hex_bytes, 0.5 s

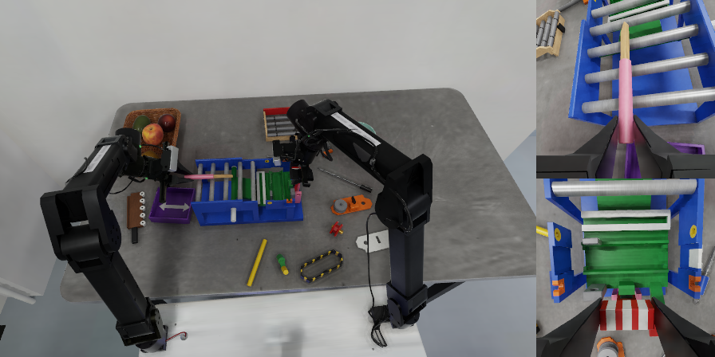R 63 722 508, -24 97 0, -3 -1 100, 48. L -239 732 509, 67 71 24, 3 30 -95, 12. Camera 865, -1 82 57, 100 1 0

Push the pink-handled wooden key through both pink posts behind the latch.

800800800800800800F817F9807812B0C7FFADDFFF
